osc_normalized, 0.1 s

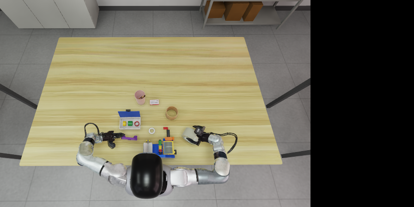R 247 -250 121, 41 66 -63, -85 53 0, 83. L 238 178 89, 22 -84 -49, -1 -51 86, 12. Camera 14 -26 1101, 40 0 -92, 0 -100 0

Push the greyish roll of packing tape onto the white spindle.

[0.001, 0.001, -0.008, -0.003, 0.000, -0.008, -0.04, 0.000, 0.000, 0.000, 0.000, 0.000, 0.000, 0.89]
